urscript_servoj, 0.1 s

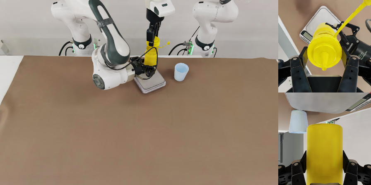R joints 9 18 18 -117 60 96 45, 335 25 146, -65 67 -35, -72 -69 1, 64. L joints -14 -13 -35 -111 -6 101 -114, 338 26 296, 1 0 -100, 94 -35 1, 62. Camera 1063 -51 882, -59 1 -81, 1 100 1
servoj([0.1533, 0.3089, 0.3178, -2.0433, 1.0412, 1.6783, 0.7844]) # right
rq_move(68) # right
servoj([-0.2398, -0.2329, -0.6175, -1.9330, -0.1080, 1.7698, -1.9874]) # left
rq_move(73) # left

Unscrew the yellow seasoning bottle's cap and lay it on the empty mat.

servoj([0.1537, 0.3074, 0.3177, -2.0426, 1.0345, 1.6776, 0.7819]) # right
rq_move(186) # right
servoj([-0.2407, -0.2198, -0.6207, -1.9267, -0.1077, 1.7700, -1.9867]) # left
rq_move(192) # left
